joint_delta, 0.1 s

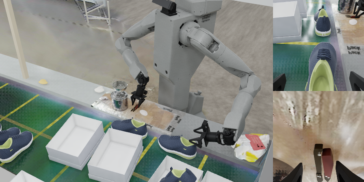R joints -26 -48 84 123 88 31 71, 294 -77 19, 33 3 -95, -42 90 -12, 46. L joints -44 36 36 -95 32 -14 81, 264 498 141, 47 -82 -32, -87 -50 0, 89. Camera 1258 1398 1351, -45 -69 -56, -84 55 0

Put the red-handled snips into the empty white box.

R501497500500506496486499 L500500500500500500500501
